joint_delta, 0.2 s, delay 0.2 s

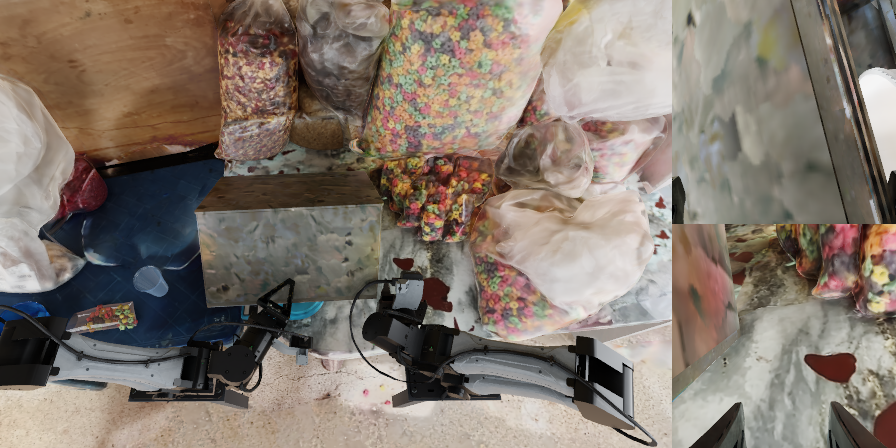R joints 71 53 17 -18 58 52, 198 -178 101, 90 2 -43, 0 -100 -5, 42. L joints -91 57 15 31 -63 91, 146 62 189, 88 -46 -9, 1 21 -98, 98. Camera -96 -22 943, 47 -2 -88, 0 -100 2

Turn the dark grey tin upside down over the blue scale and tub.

R289419600340293335501 L424579468600418457501
